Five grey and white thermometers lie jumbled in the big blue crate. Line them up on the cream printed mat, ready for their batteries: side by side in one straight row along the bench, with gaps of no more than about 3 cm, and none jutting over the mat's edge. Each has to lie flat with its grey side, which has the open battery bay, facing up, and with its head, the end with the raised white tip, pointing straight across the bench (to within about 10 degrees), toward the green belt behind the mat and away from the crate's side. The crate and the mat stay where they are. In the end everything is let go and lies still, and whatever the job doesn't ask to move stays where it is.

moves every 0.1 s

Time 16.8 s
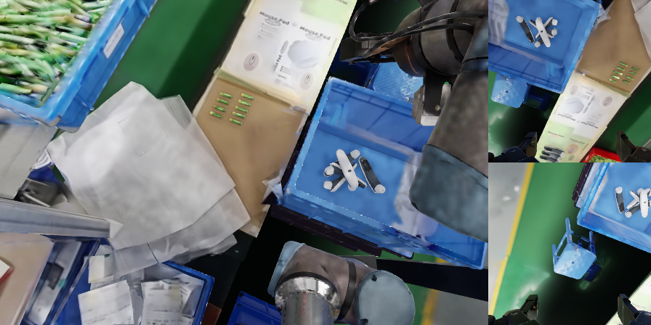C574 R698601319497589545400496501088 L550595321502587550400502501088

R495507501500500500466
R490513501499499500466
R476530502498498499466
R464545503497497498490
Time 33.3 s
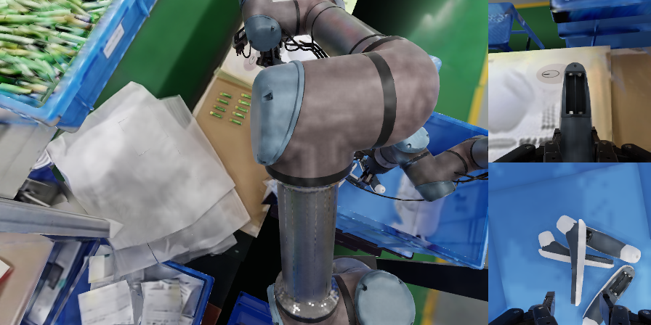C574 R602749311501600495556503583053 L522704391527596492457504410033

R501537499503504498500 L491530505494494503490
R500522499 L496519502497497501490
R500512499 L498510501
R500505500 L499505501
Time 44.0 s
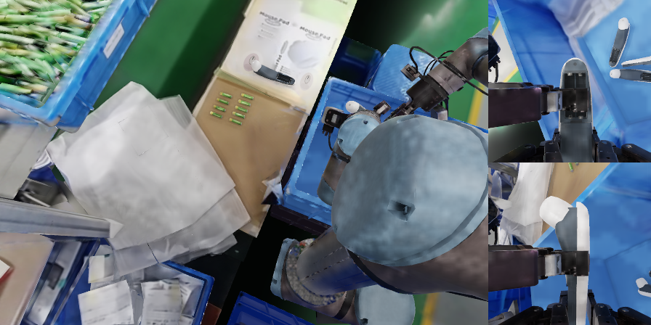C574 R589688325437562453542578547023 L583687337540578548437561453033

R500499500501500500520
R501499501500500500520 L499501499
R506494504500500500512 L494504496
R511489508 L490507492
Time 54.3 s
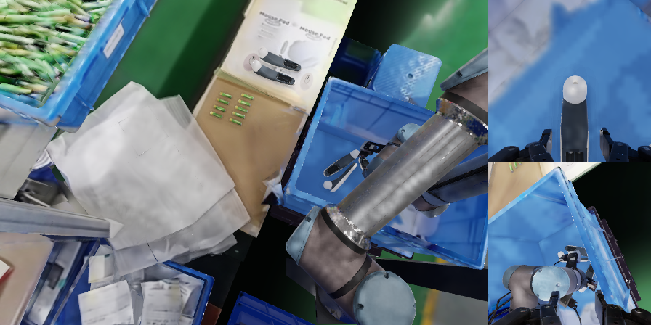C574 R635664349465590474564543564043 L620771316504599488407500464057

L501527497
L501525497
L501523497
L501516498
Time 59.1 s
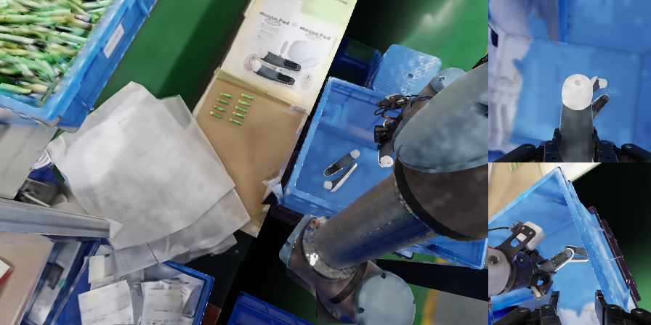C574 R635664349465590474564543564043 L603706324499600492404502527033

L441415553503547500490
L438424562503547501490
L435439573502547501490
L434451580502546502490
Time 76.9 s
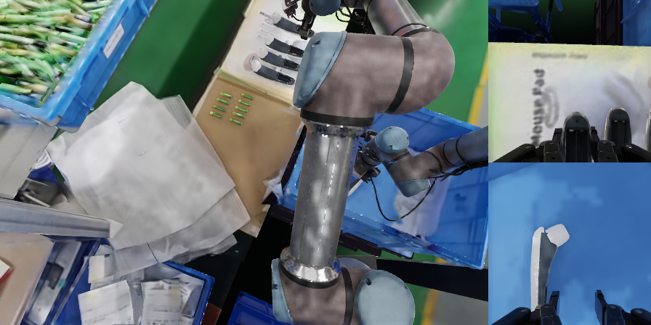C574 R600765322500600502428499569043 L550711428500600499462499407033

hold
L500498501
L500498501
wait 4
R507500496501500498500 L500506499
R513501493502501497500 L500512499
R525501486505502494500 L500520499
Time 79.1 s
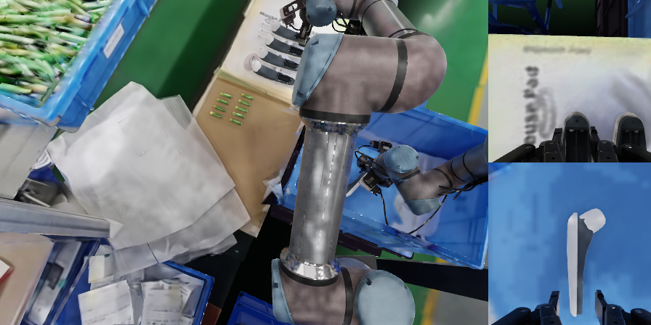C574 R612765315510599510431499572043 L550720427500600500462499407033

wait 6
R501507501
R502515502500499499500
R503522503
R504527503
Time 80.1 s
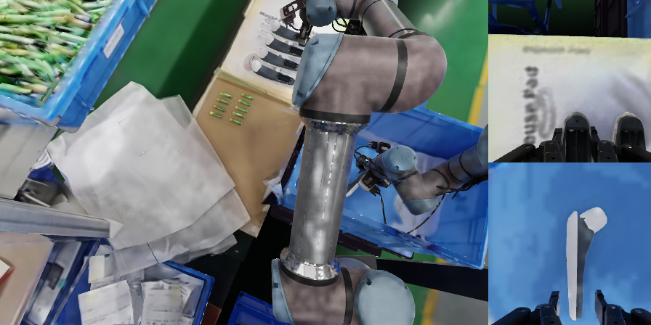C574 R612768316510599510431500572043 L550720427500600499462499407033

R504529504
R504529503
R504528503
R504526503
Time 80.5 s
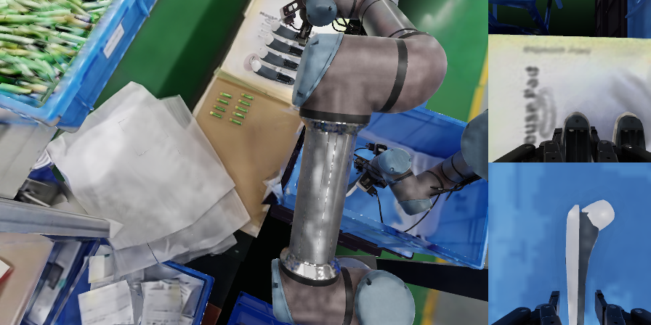C574 R613775317510599510430500572043 L550720427500600499462499407033

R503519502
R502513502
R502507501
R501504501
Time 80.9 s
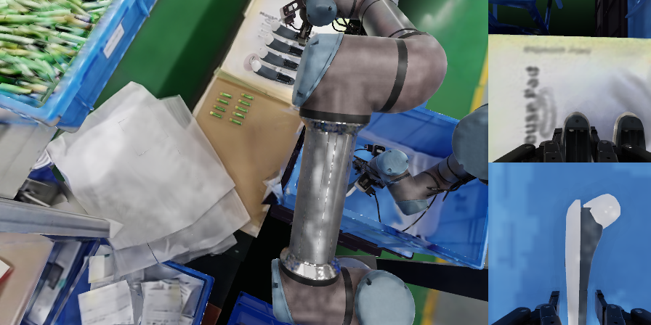C574 R613779317510599510430500572043 L550720427500600500462499407033

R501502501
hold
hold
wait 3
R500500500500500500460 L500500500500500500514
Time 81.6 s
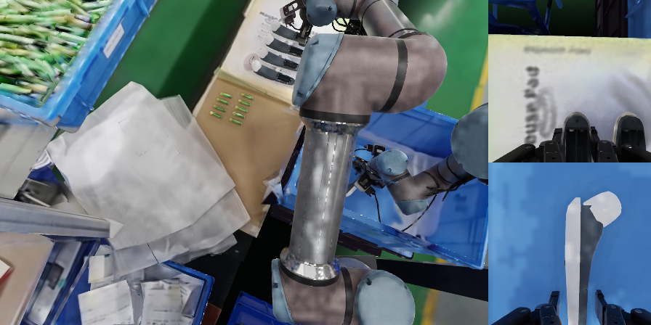C574 R613779317510599510430500572043 L550720427500600500462499407033

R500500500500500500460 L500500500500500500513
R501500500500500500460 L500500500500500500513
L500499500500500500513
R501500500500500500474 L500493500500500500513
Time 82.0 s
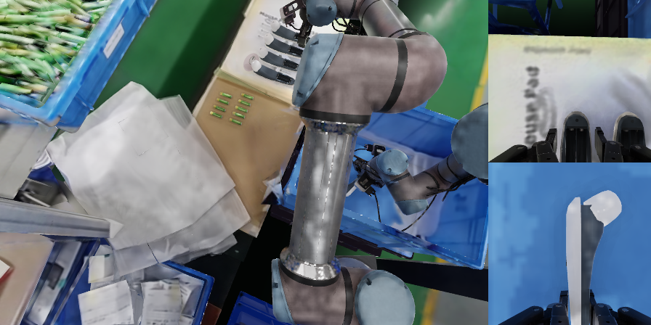C574 R613779317510599510430500572023 L550720428500600500462499407046

R501500500500500500478 L500487500
R500492499500500500478 L500471500
R499484499500500500478 L500456500
R499465499 L504439490
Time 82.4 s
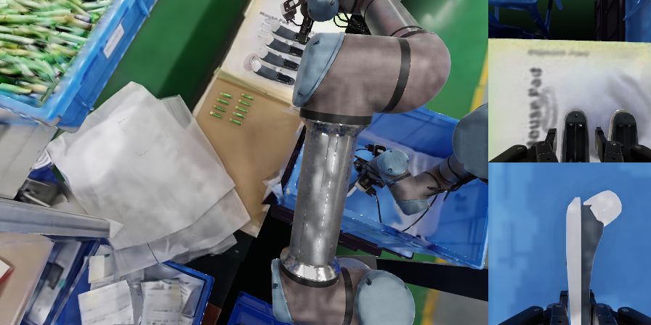C574 R614778317510599510430500572023 L550714427500600500462499407046

R499448500 L509426481
R499438500 L516424467
R499432500 L521426455
R499441500 L522436453
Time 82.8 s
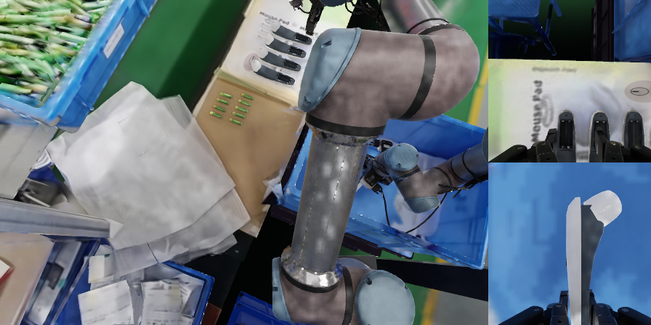C574 R614764317510599510430500572023 L553696421500600500462500407046

R499450499 L521445454
R499466499 L517458462
R499479499 L513468470
R499488500 L509480480
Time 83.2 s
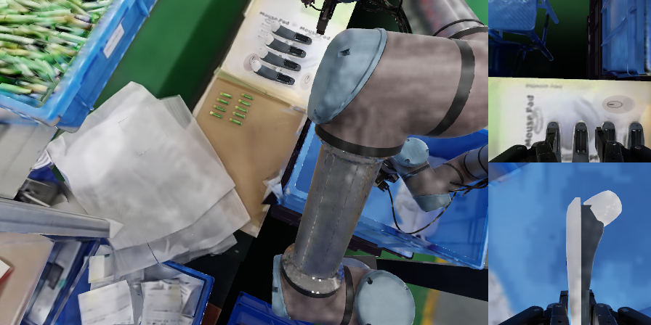C574 R614755317510599510430500572023 L557684412500600500462500407046

R499494500 L505488487
R499497500 L503494493
L502497496
L501499497
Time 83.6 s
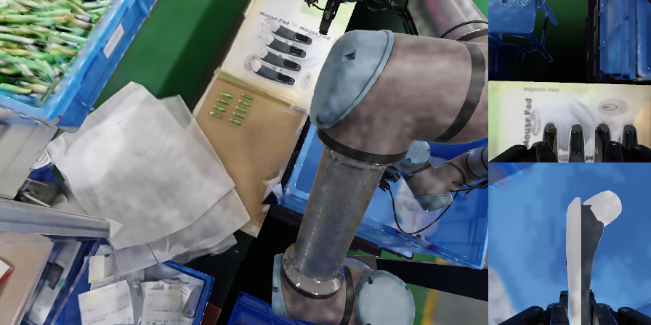C574 R613754317510599510430500572023 L558682410500600500462500407046

L501500498
R500502500
R500502501
R500502501
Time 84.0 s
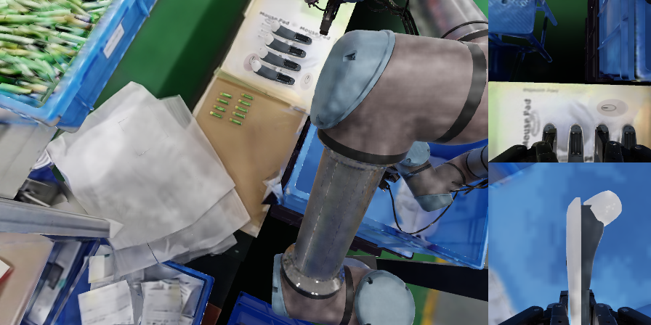C574 R613754317510599510430500572023 L559682410500600500462500407046

hold
hold
hold
hold
hold
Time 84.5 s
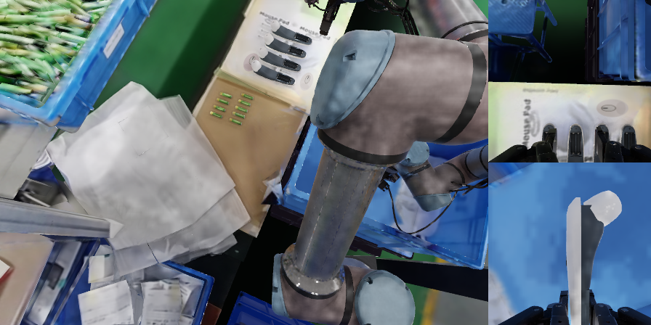C574 R613754317510599510430500572023 L559682409500600500462499407046

R498492503503501502490 L502499493498497499510
R496484506505503503490 L504498486496494498510
R490464514512506508490 L510494466490487497510
R484445522518509512490 L515491450485480496510
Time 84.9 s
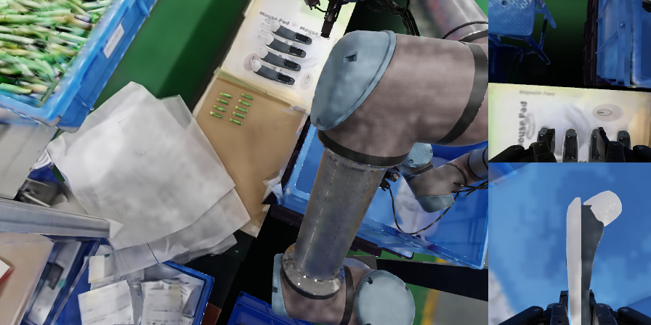C574 R612751319508599514432495573023 L560682406501600496467497406053

R478425530524512517490 L521487429479472497505
R474410536528514521490 L526484413473466497500
R471399540531515525490 L529481402469462500500
R470393542532515527490 L531480396466459501500
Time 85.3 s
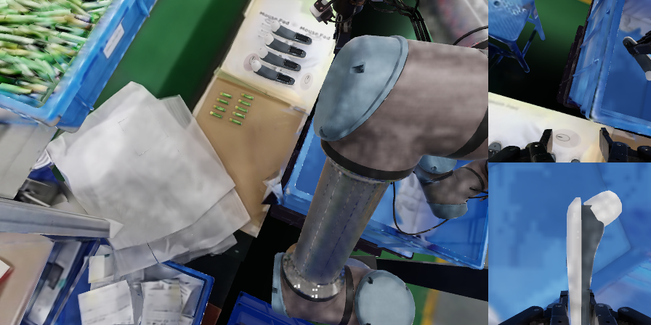C574 R606731327495593536443468576023 L566678387508597477492477403056

R470390542532515529490 L531479394465460504500
R470390542531514530490 L531479395464461506500
R472399538528512529490 L528480405467466508500
R475408534525511527490 L525482415470470509500
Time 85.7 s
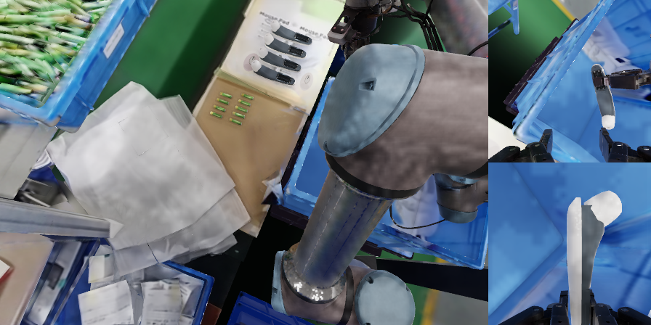C574 R599706337480578559464438569023 L573674362516587453523451416056

R480426526520508521490 L520486433476477508500
R485442520515506517490 L515489448481482507500
R490462513510504511490 L510493466488489504500
R493476507506502507490 L506496480493493503500
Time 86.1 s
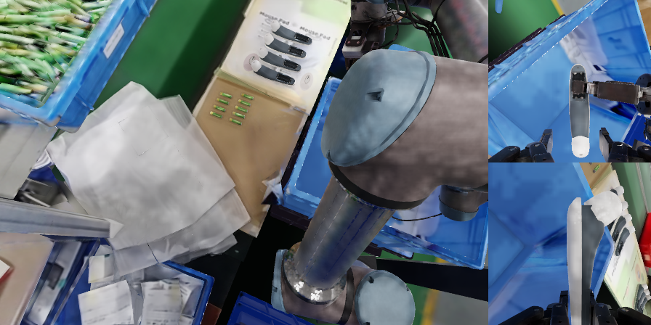C574 R595691343473565571478424562023 L577671349520579442539439431056

R496487504503501504490 L503498489496497501500
R497493501 L501499495
R498496501 L500499497
R498497500
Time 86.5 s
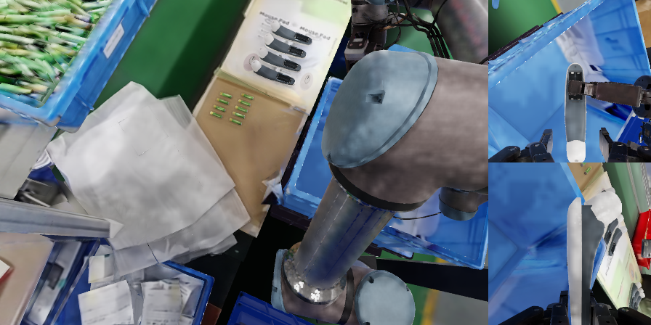C574 R595689343472563572480423560023 L578670347520578440541438433056

R499497500
R499498500
hold
hold
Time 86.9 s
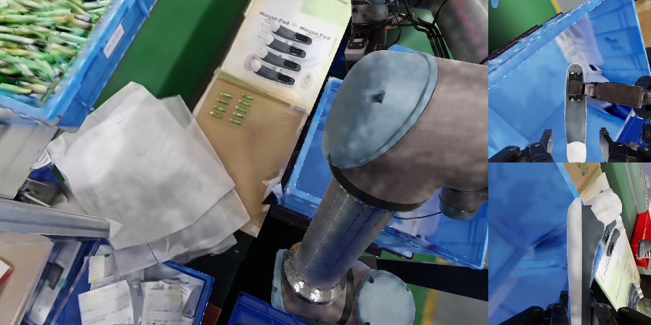C574 R594688344471563572481422560023 L578670346520578440541438433056

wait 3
L501505496
L503510492
L506521481499499501500
L509531471
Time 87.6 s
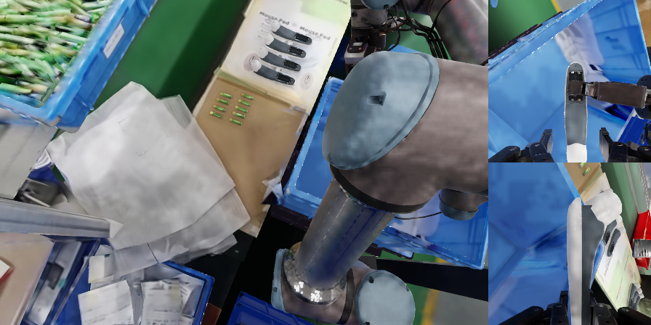C574 R594688343471563572481423560023 L578673344520578440541438433056

L510538466
L511541464
L510537469
L508531474
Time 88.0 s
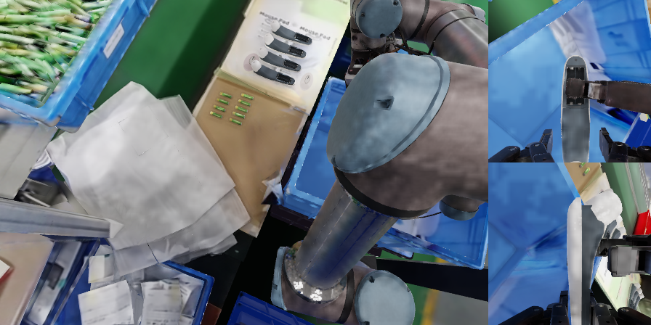C574 R594688343471563572481423560023 L581682336520577440541438434056

L506521483
L504513489
L502507494
L502503497
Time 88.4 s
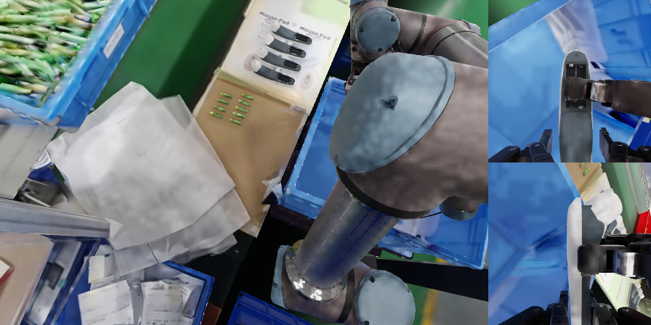C574 R594688343471563572481423560023 L582686333520577440542438434056

hold
hold
hold
L501500500500500501460
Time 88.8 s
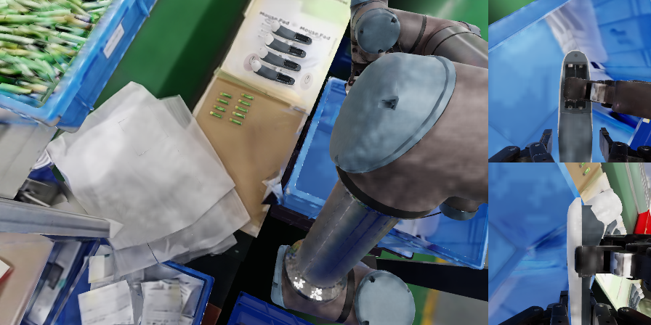C574 R594688343471563572481423560023 L582686333520577440542438434056

L501500499500500501460
L500500499500500501460
hold
L499500499500500500460
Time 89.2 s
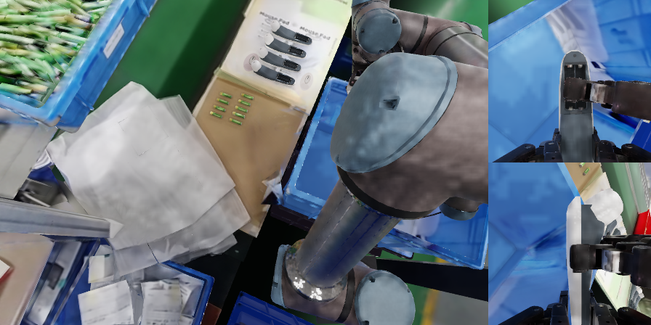C574 R594688343472563572481423560023 L582686333520577440542438434033

L500500500500500500467
L500500500500500500467
R500500499500500500520 L500500500500500500467
R500500499500500500520
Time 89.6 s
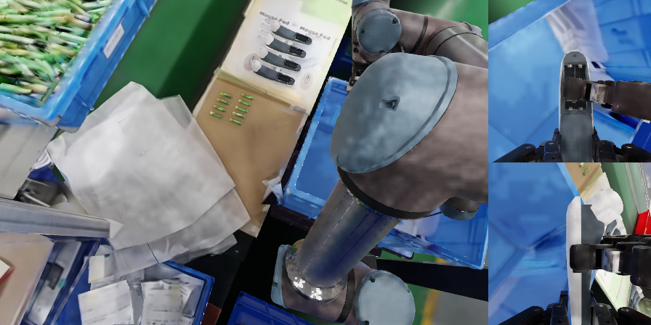C574 R594688343472563572481423560023 L582686333520577440542438434033

R500500499500500500520
R500499499500500500520 L500500501
R503494493500500500512 L498504506
R505489487 L495508512
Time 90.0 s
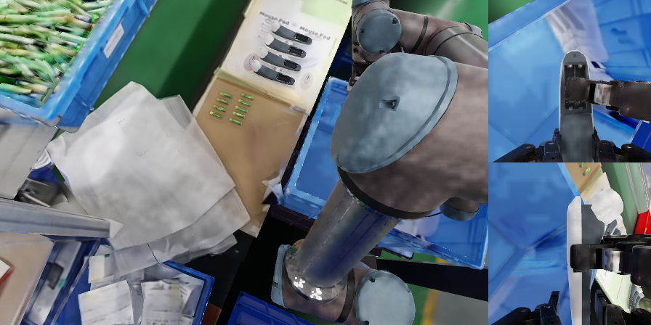C574 R595688343472563572481423560043 L582686333520577440542438434033

R511475472 L489509530503503499490
R516463458 L483509547506505498490
R520456449 L475502568511510496490
R521452444 L470496583515514494490
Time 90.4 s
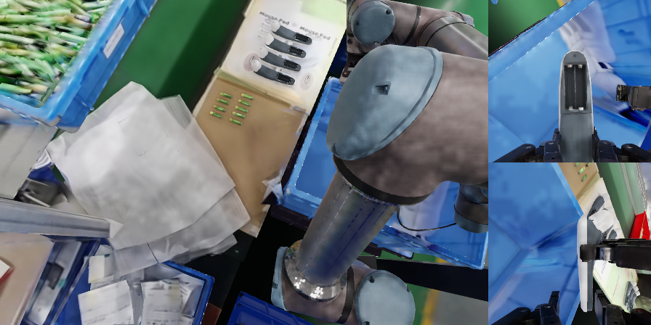C574 R598680334471563572481422560043 L578688343518580443538440429033

R519459451 L466493595518517494490
R516466459 L463491601519519493490
R511478472 L462493605520521494490
R507487483 L461495606521522495490
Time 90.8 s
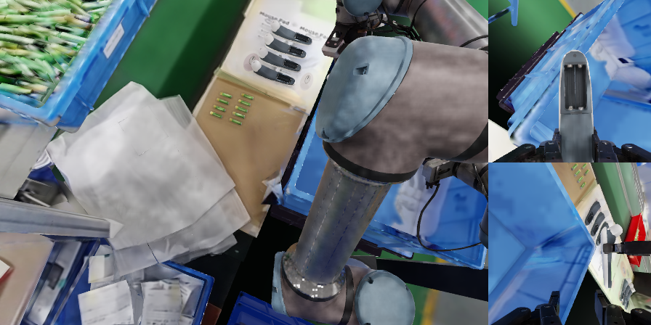C574 R602671324471563572481422560043 L570686366515587453523451416033

R504493491 L461500607521522496490
R502497496 L460503607521523496490
R501498498 L460508607521523497490
L460512607521524498490
